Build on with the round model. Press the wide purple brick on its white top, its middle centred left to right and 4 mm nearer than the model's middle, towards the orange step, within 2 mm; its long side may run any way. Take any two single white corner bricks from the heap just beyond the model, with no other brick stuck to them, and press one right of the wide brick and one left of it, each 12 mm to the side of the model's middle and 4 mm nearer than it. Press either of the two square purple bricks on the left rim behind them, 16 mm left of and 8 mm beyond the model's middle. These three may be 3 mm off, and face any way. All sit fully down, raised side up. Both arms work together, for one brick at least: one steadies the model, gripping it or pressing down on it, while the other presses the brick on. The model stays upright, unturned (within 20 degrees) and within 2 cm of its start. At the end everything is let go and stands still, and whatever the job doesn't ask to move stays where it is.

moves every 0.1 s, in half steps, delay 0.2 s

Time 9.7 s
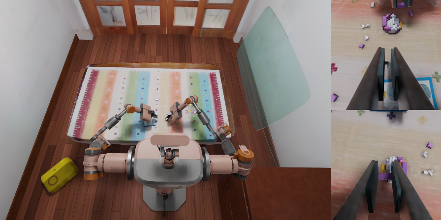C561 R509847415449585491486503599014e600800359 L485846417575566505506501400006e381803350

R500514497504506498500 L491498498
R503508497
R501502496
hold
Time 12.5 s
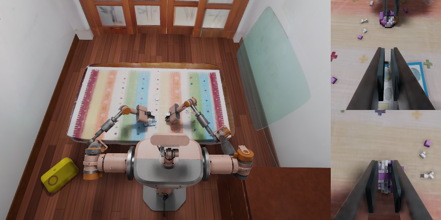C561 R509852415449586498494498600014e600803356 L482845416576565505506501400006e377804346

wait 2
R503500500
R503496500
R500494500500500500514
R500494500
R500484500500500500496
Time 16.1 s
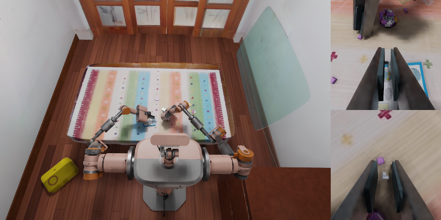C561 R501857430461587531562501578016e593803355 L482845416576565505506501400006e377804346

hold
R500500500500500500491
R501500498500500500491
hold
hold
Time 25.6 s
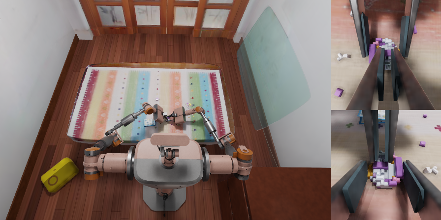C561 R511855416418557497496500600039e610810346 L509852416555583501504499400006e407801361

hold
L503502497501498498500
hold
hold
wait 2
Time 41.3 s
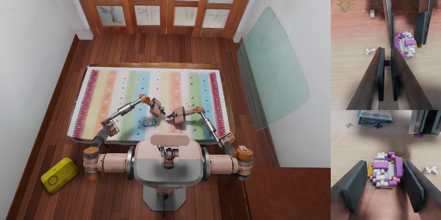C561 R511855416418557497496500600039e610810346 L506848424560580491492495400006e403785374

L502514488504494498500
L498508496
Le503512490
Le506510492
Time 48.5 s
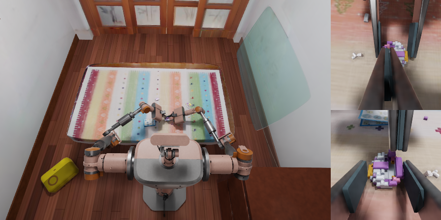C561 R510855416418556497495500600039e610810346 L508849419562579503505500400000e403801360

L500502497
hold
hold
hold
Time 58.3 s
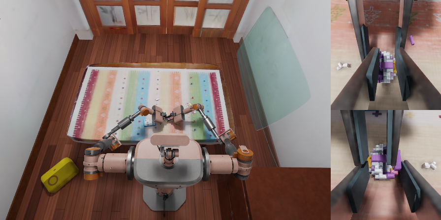C561 R512856417428570497495500600035e610807350 L512851416569572504505501400017e402805355

hold
hold
hold
hold
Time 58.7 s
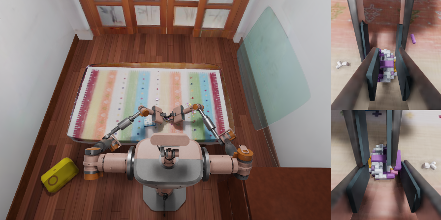C561 R512856417428570497495500600035e610807350 L511852416569572504505501400017e402806354

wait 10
L500500500500500500492
L500502500500500500492
hold
hold
hold
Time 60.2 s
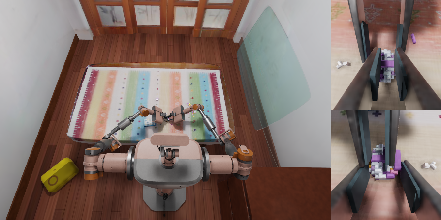C561 R512856417428570497495500600035e610807350 L511852416569572505505501400014e402806354

L500500500500500500506
hold
hold
hold
hold
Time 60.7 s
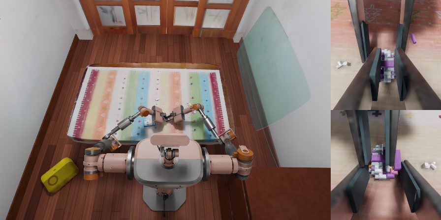C561 R512856417428570497495500600035e610807350 L511852416569572505505501400014e402806354

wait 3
L499498502
L499496502
L500494500
L500494500
L498494499
L498494499
L500494500
L502492501
L500488500
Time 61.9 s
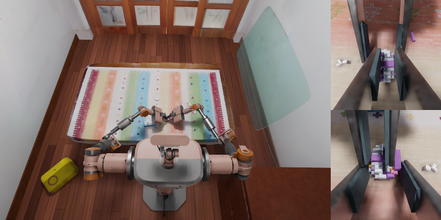C561 R511856417428569497495500600035e610807350 L511852416569572505505501400014e401806354

L500486500
L500494500
hold
hold
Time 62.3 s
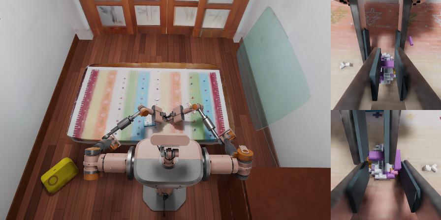C561 R511856417428570497495500600035e610807350 L511849416569572505505501400014e400805354

hold
R500498500 L480488499501500498500
R501496498 L460476499502498494500
R503498500500500500514 L435482501499498492500
R500498500499500502514 L418490503499500492500
R504474501 L418496506501498493500
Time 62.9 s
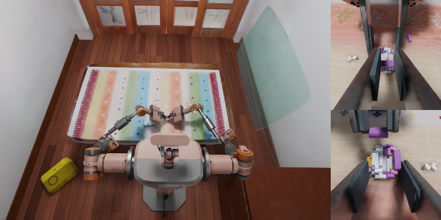C561 R512856417429570497495499600044e610807351 L504846415572569505505502400014e394805352

R512450502 L425498504501498493500
R507460503496520505500 L441498503499498494500
R501478506494540508500 L453498503499498494500
R498488499492542507500 L476500501e489506486
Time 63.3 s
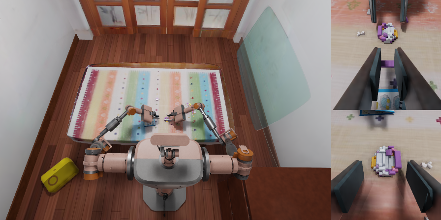C561 R514851417428569498498501600049e612807350 L490845416575566505506502400014e384805348

R500492497492542507500 L493502499e502506491
R497488500492542509476
R497490500492540509476
R496490502491542508491
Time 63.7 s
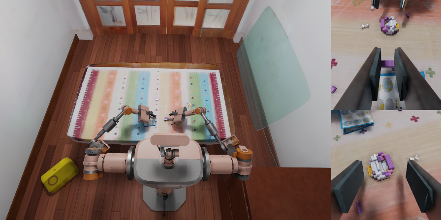C561 R514849418427567517530509595041e616813340 L485845416577564506507501400014e380806346

R494492501492542507500
R492494501494542508500
R490494502492542509500e457524445
R490496500491540508500
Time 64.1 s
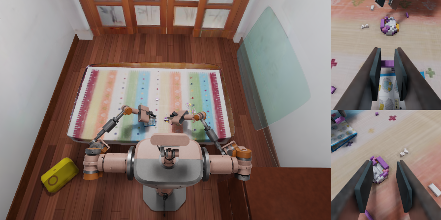C561 R515848419433565535559517579026e614818330 L486845416577564506507501400014e380806345

R490496500491542508500
R489496501492542507500
R490496502492542507500
R490496500491542508500
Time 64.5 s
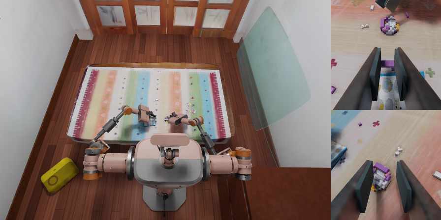C561 R513848420445565553581527552026e602822317 L485845416577564506507501400014e380806345

R488498498491542508500
R490498500492542507500
R489496501491542508500e444494480
R488502498495524506500e489498507
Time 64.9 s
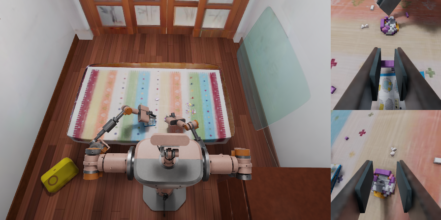C561 R512848420461566564592534521026e589823309 L485845416577564506507501400014e380806345

R488508498
R497508500
Re509500508
hold
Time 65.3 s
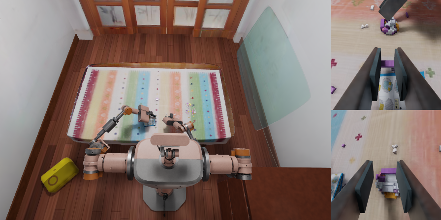C561 R510849420466567566592537511026e585823308 L485845416577564506507501400014e380806345

hold
hold
hold
R490502500500500500487
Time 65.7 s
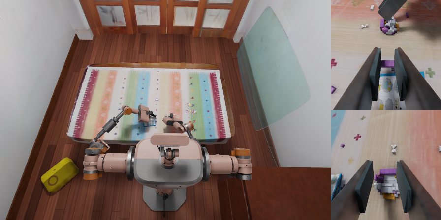C561 R510849420466567566592537511026e585823308 L486845416577564506507501400014e380806345

R484506500500500500487
R489506501500500500495e516500521
R494504501e527500527
hold
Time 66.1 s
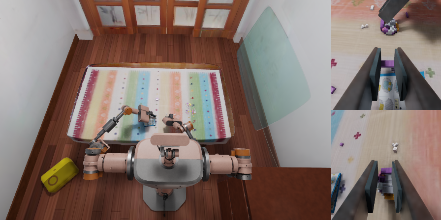C561 R509850420466567566592537510015e585823309 L486845416577564506507501400014e380806345

R500504500
hold
Re513500513
Re513500513
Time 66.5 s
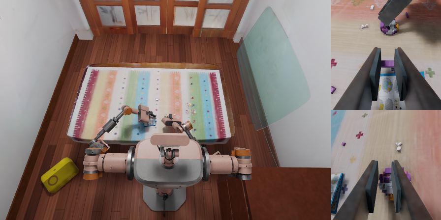C561 R508851420466567566592537511014e588823312 L486845416577564506507501400014e380806345

hold
hold
hold
hold
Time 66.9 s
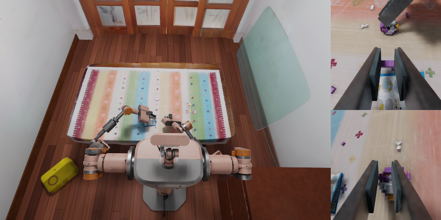C561 R508851420466567566592537511014e590823314 L486845416577564506507501400014e380806345

R500502500
R500504500
R499504502e521498519
R500504500e524498525
R500502500
R500502500
R499504502
R499502502e511498512
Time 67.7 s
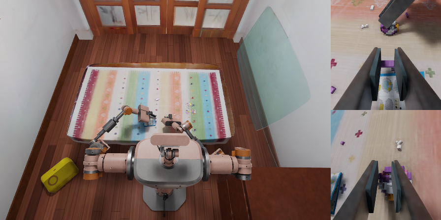C561 R508852420466567566592537511014e592823316 L486845416577564506507501400014e380806345

Re513498513
hold
hold
hold
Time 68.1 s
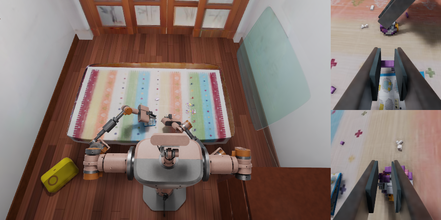C561 R507852420466566566592537511014e594822318 L486845416577564506507501400014e380806345

R501502498
hold
R501502498
hold
R500504500e516498515
Re518496519
hold
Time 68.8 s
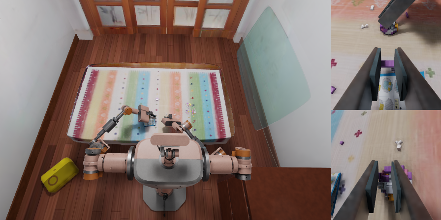C561 R507852420466566566592537511014e594822318 L486845416577564506507501400014e380806345

R500500500
hold
hold
hold
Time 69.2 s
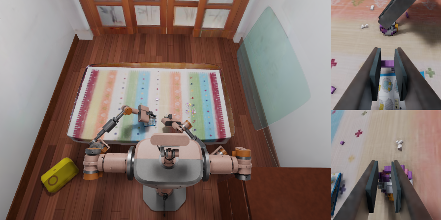C561 R507852420465566566592537511014e596822320 L486845416577564506507501400014e380806345

R502498501505502497500
R500496500512504494500
R498494499515504491500
R497496497515502491500e498502493
R497500497509502495500e507500503
hold
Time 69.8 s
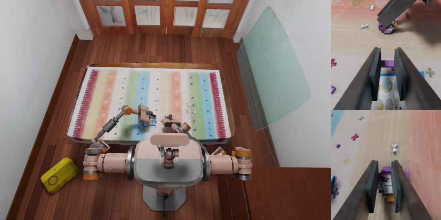C561 R508852420472562573595531511014e595822318 L486845416577564506507501400014e380806345

R497500500
hold
hold
Re507498508
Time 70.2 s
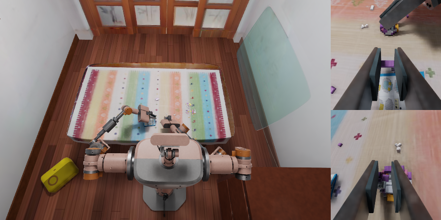C561 R507852420472561574595530511014e595822318 L486845416577564506507501400014e380806345

Re507498508
hold
hold
hold
hold
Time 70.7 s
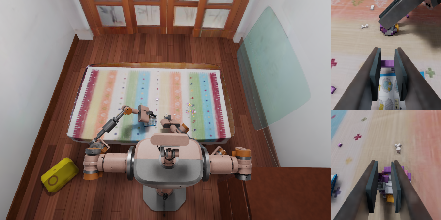C561 R507852420472561574595530511014e596822319 L486845416577564506507501400014e380806345

R500502500500502500500
hold
R500502500500504500500
hold
Re506498512
Re507498511
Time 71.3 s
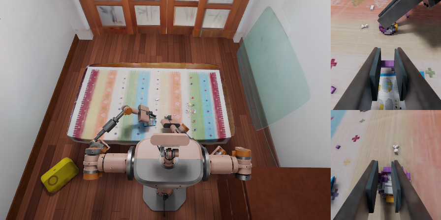C561 R508852420474560575595530510014e596822319 L486845416577564506507501400014e380806345

hold
hold
hold
hold
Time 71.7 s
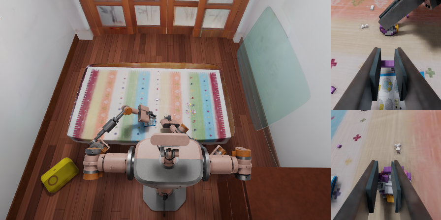C561 R507852420474561575595530509014e596822320 L486845416577564506507501400014e380806345

R500500500500500500494
R500500500500500500494
hold
hold
hold
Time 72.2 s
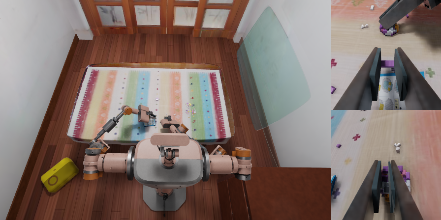C561 R507852420474561575595530509007e596822320 L486845416577564506507501400014e380806345

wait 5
R500498500
R500496500
R502494501
R502492501
R502490501e510496516
R502488501e511496519
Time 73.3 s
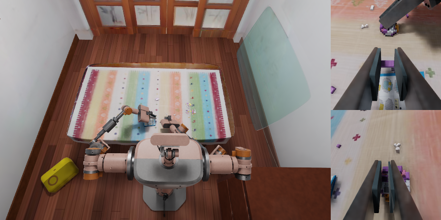C561 R507852420474561575595530509007e596822321 L486845416577564506507501400014e380806345

R503486503
R502484501
R502492501
hold
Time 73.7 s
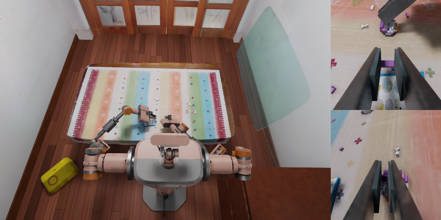C561 R508849420474561575595530509007e597821323 L486845416577564506507501400014e380806345

hold
hold
R492492501500488497500
R483486505499474492500
R484488507500464487500
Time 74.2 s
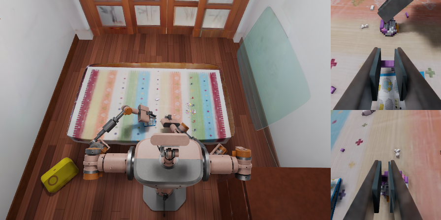C561 R508849420473561574595529511007e598821324 L486845416577564506507501400014e380806345

R488494506500458484500
R491496505498458483500
R492496507499458486500
R491498505499456486500
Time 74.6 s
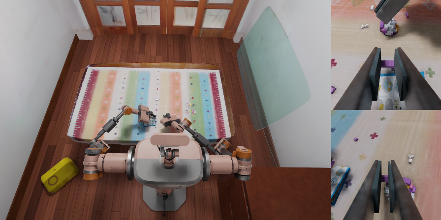C561 R504846420460565565591520537007e605817335 L486845416577564506507501400014e380806345

R492500507498456483500
R491500505498456483500e508470545
R491500505500458484500e497476536
R489498504499460486500
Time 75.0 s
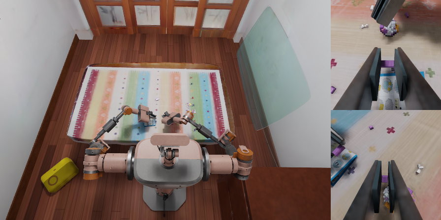C561 R501846421449571549575509566007e612808348 L486845416577564506507501400014e380806345

R489500504497458485500
R491500505497456485500
R491500505498456483500e459480526
R491502505498458483500e444486519
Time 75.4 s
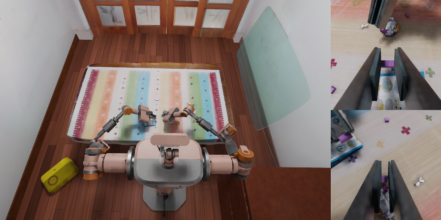C561 R499847421444578528545500589007e610801358 L486845416577564506507501400014e380806345

R486500501496460486500
R487502503497458485500
R489502504498458483500e433464528
R490506502498458483500e424466521
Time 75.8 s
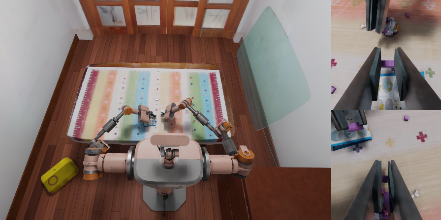C561 R498848422448584512518497598007e602796363 L486845416577564506507501400014e380806345

R487504500497458485500
R492506501498458483500
R493508502498458483500
R496524502499476489500e433472500
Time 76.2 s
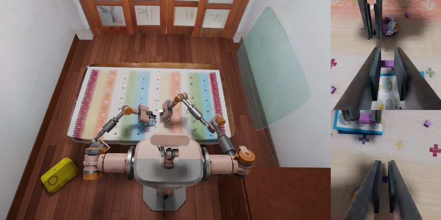C561 R496850422459591494479497598007e586787369 L486845416577564506507501400014e380806345

R497536500498494496500e457500486
R495524496
R497508497
hold
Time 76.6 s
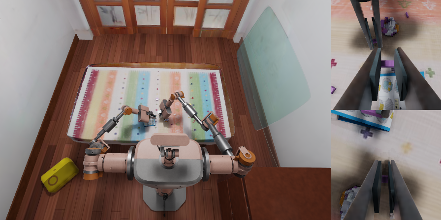C561 R495855422465593488468500595007e577782370 L486845416577564506507501400014e380806345

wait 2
R500502500
R500506500
R500506500
R500506500
R500506500
